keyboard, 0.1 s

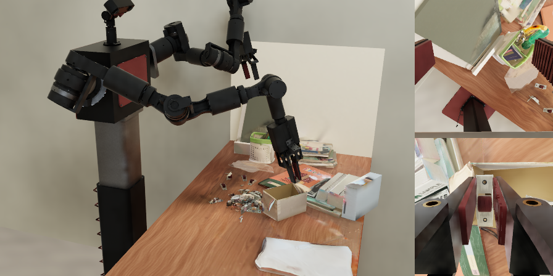R 309 722 1578, 30 95 3, -83 27 -49, 15. L 206 518 2202, 28 96 -8, 34 -17 -93, 86. Camera 860, 0 34 94, 100 0 0

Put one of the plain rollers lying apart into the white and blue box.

R> f5 w1 x5
